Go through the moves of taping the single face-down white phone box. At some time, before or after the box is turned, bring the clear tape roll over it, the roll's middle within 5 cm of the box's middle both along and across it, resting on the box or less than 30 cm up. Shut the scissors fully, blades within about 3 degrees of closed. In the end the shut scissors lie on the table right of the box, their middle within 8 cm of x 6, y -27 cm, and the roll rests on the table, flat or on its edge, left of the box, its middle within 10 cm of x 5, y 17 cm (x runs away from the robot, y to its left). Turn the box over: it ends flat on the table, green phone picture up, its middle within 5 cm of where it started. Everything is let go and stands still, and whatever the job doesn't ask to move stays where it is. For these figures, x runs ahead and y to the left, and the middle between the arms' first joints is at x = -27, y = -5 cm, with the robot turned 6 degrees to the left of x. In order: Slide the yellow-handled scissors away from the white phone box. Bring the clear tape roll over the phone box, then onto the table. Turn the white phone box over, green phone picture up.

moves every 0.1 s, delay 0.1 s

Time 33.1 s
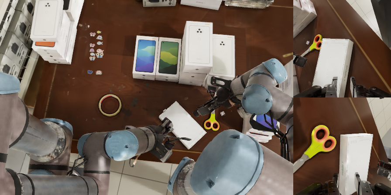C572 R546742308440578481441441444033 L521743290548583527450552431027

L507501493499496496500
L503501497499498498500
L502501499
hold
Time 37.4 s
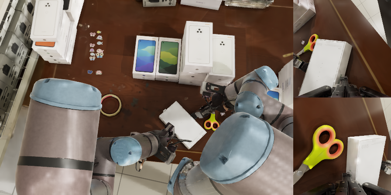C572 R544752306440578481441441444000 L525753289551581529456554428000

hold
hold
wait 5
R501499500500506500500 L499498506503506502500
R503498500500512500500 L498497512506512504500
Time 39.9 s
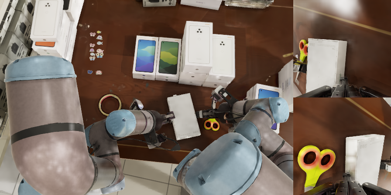C572 R548751308439578516420442484000 L522752304554581522421558480000

R500500500500511501500 L502498510506511500500
R500500500500510501500 L503498509506510500500
R500500500500510501500 L503498508505510500500
R499500500500509501500 L503498508505509500500
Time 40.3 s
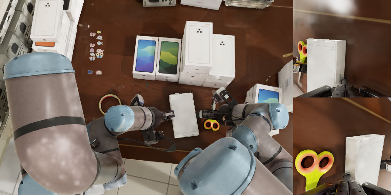C572 R548751308441578522419442491000 L522752306555581521419558490000

R499500500499507500500 L502498507504507499500
R499500500499507500500 L502498506504507499500
R499500500499506500500 L503498505503506499500
R499500500500506500500 L503498505503506499500
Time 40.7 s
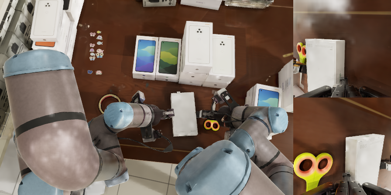C572 R548751308443578525419442497000 L522752308557580520419558498000

R499500500500505501500 L503498504503505499500
R498499500500505501500 L503498504503505499500
R498499499500505501500 L503498504502505499500
R498499499500505501500 L503498504502505499500
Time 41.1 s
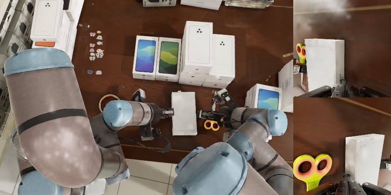C572 R548751309444578528419442500000 L522752309558579520419558503000

R498500499500504501500 L503498503502505499500
R498500500500504500500 L503497503502505499500
R498500500500504500500 L503497503503504499500
R498500500500504500500 L503497503503504499500
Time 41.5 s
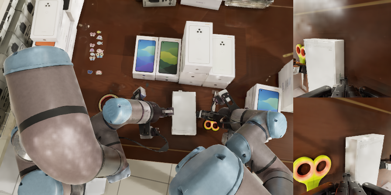C572 R548751309445578530419442503000 L523752310558579519419558507000

R498500500500505501500 L503497504503504499500
R498500500500504501500 L503498503502504499500
R498500499500503501500 L503498502502503499500
L503498501
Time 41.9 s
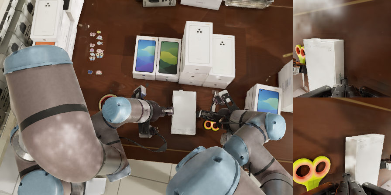C572 R548751309446578532419442506000 L523752311559579519419558511000

L503498500
L503498500
L503498500
L503498500
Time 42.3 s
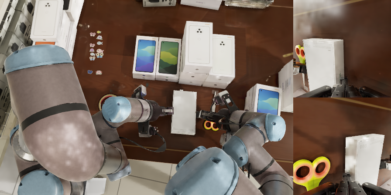C572 R548751309447578532419442507000 L523752312559578519419558512000

L502498500
L502498500
R498494497493503503500 L501492497492498500500
R497489495485506504500 L500487495485495500500
R496483491478508506500 L499481490478492500500
R495478488474510506500 L498476487473490501500
R493475484472511506500 L496473483471489501500
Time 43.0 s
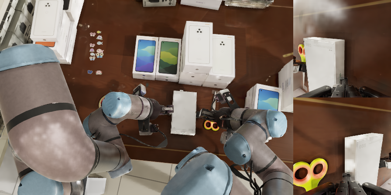C572 R548749308446580527421441516000 L522750311558580513419559503000

R492474481470512506500 L495471481470489502500
R491474478470512506500 L494470478469489503500
R490474476469512506500 L494471477469489503500
R490476475469512505500 L493473475469488504500
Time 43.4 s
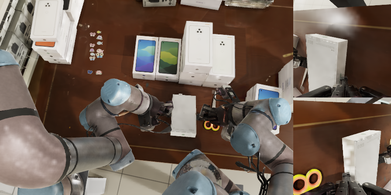C572 R547743303444582510427445540000 L521743306556582496419555479000

R490477474469512504500 L493474474470488504500
R490480475471511504500 L493477475471489505500
R490482476472510503500 L493480475473490505500
R491486479476509502500 L495483479477491504500
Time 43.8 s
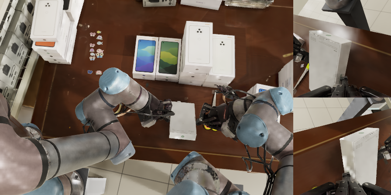C572 R545738297442581497432454558000 L519739301555582483420545461000

R491487479477508502500 L495485479478491505500
R491488479477508502500 L495486479478492505500
R492489481480507502500 L496487481480493504500
R492490480478508501500 L495487481479492505500
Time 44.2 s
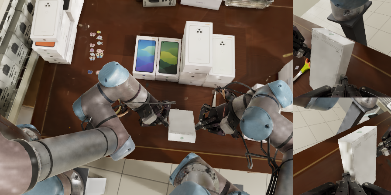C572 R543735292441579485437466570000 L517736295553579471422533447000

R491490480477508501500 L495487480478492505500
R492492482480507501500 L496489483481493505500
R492492481478508500500 L495489481479493506500
R492492480477508500500 L495489480478492507500
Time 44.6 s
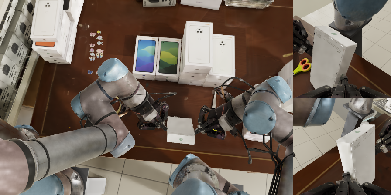C572 R542733288439576475442480579000 L516734291552576461425519437000

R493493483480507500500 L496491484482493505500
R492493482478507500500 L496491483480493506500
R492494482476508499500 L496492482478492507500
R492495481473508499500 L495493481475492509500
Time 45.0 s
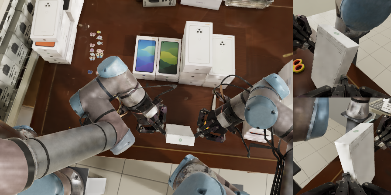C572 R541731283438570465448497585000 L514732286551570451429503430000

R492495480470509498500 L495494480472491510500
R492496481469509498500 L495494481471491511500
R492497481468509497500 L495495482471491512500
R493497483468509497500 L496495484471492512500
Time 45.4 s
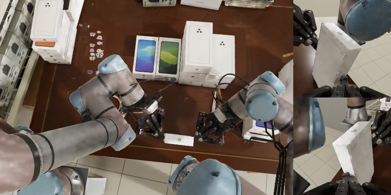C572 R539730279437563454454516587000 L513731282550563440434483427000

R493497485468508497500 L497496485471492513500
R494497487468508496500 L498496487471492513500
R495497489468507496500 L498496489470493513500
R496500491468507495500 L499499492470493514500
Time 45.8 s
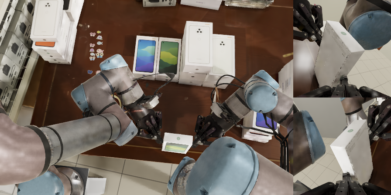C572 R538730275436552444461541582000 L511731278548552430442459430000

R496503493468506495500 L500502494470493514500
R498505500475505496500 L501503500478495511500
R499505505483503498500 L502504505485496507500
R500505509490502499500 L503503510491498504500
